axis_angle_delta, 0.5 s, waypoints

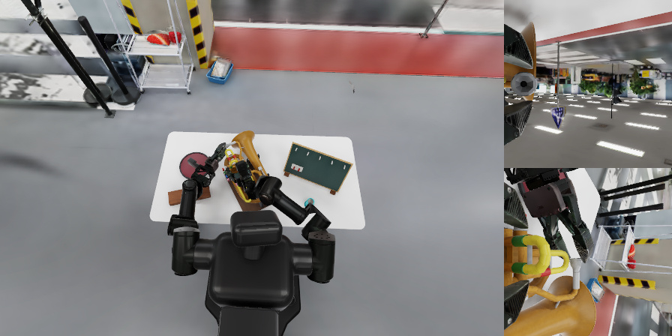R 527 128 169, 77 43 -47, 48 -87 0, 65. L 674 192 126, 88 -47 0, 0 0 100, 43. Camera -147 -10 1415, 47 3 -88, 5 -100 -1

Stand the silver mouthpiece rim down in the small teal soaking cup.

right position: 0.1 0.0 -0.2; rotation: -0.29 -0.13 0.95 0.4; gripper: 3.0
left position: 0.1 -0.3 -0.1; rotation: 0.76 0.05 -0.65 0.6; gripper: 1.8
